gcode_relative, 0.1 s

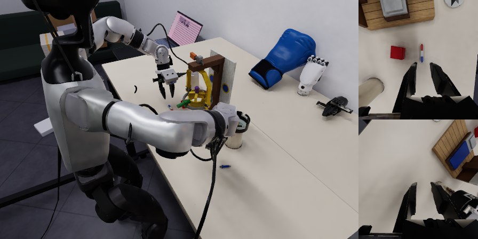R 296 -175 84, 10 36 -93, 68 66 33, 29. L 316 150 53, -2 -34 -94, -100 9 -1, 27. Camera -11 -546 585, 36 67 -65, 88 -48 -1

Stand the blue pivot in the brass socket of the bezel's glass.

T1 G91 G1 X3.3 Y-5.1 Z-3.0 A-3.1 B-0.7 C2.6 S29.3
T2 G91 G1 X0.0 Y0.0 Z0.0 A0.0 B0.0 C0.0 S28.2
